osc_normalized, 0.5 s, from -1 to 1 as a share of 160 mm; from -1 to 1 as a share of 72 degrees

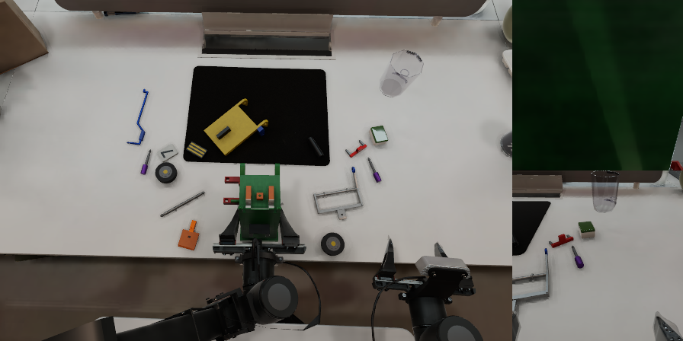R 239 -310 105, 97 -5 -26, -5 -100 3, 88. L 298 -7 118, 98 2 -19, -2 100 0, 76. Camera 143 -4 756, 35 1 -94, 4 -100 0

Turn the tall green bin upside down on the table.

[0.000, 0.000, 0.000, 0.000, 0.000, 0.000, -1.00, -0.054, 0.006, -0.062, 0.000, 0.000, 0.000, 0.19]
